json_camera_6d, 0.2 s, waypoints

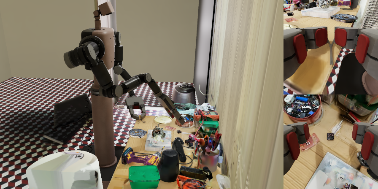R 258 177 1864, 53 68 50, 40 31 -86, 106. L -14 191 2082, 23 58 -78, -97 11 -21, 9. Camera 915, 0 -94 -34
{"right": {"position": [0.258, 0.177, 1.864], "rotation": [0.744, -0.659, 0.108, 0.403, 0.314, -0.860], "gripper": 0.106}, "left": {"position": [-0.014, 0.191, 2.082], "rotation": [0.038, -0.808, -0.588, -0.972, 0.107, -0.210], "gripper": 0.009}}

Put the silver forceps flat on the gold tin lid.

{"right": {"position": [0.258, 0.177, 1.864], "rotation": [0.745, -0.659, 0.108, 0.402, 0.314, -0.860], "gripper": 0.105}, "left": {"position": [-0.012, 0.180, 2.077], "rotation": [0.031, -0.810, -0.586, -0.971, 0.116, -0.211], "gripper": 0.008}}
